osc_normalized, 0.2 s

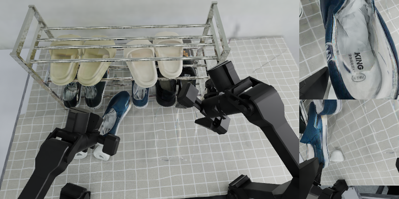R 230 -94 284, 21 52 -83, -39 -73 -56, 86. L 216 200 162, 46 -29 -84, -42 -90 8, 65. Camera -20 37 864, 47 -2 -88, -4 -100 0

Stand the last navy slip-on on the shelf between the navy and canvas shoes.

[0.000, 0.000, 0.000, 0.000, 0.000, 0.000, -1.00, 0.328, -0.073, -0.028, 0.025, -0.078, 0.137, 0.43]
